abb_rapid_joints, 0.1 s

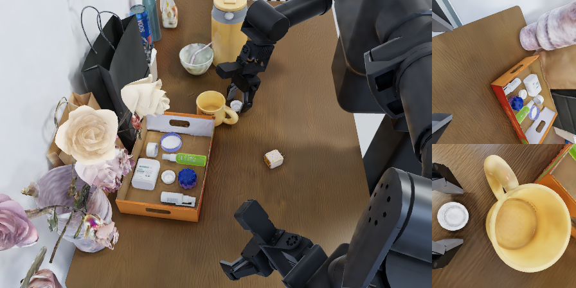R joints 13 -39 24 -121 -26 69 2, 276 -202 18, 27 21 -94, 60 -80 0, 66. L joints 38 106 -40 -117 62 -31 12, 263 359 151, 58 -40 -71, -57 -82 0, 106. Camera 275 698 950, 5 -61 -79, -100 -7 -1
T_ROB_R: MoveAbsJ [12.5,-39.0,24.2,-120.9,-26.5,68.8,1.6], vmax, fine, tool0;
T_ROB_R: g_MoveTo 66.3;
T_ROB_L: MoveAbsJ [37.6,106.5,-40.3,-116.6,62.0,-30.6,11.5], vmax, fine, tool0;
T_ROB_L: g_MoveTo 105.8;

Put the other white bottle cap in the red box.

T_ROB_R: MoveAbsJ [12.2,-38.9,24.6,-120.3,-26.4,68.5,1.6], vmax, fine, tool0;
T_ROB_R: g_MoveTo 26.6;
T_ROB_L: g_MoveTo 105.5;
